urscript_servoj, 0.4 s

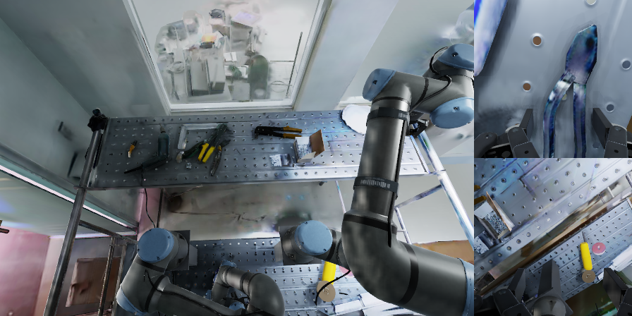R joints -111 -76 -91 -103 90 13, 307 -537 852, 0 0 -100, -57 -82 0, 81. L joints -202 -178 -119 27 91 -38, -251 3 18, 1 -1 -100, -97 -26 0, 65. Camera -117 -4 1531, 46 -2 -89, -4 -100 0
servoj([-1.9354, -1.3281, -1.5927, -1.7932, 1.5773, 0.2325]) # right
rq_move(18) # right
servoj([-3.5258, -3.1091, -2.0705, 0.4760, 1.5803, -0.6638]) # left
rq_move(65) # left

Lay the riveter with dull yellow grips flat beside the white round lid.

rq_move(17) # right
servoj([-3.5218, -2.9680, -2.2070, 0.4816, 1.5936, -0.7021]) # left
rq_move(62) # left
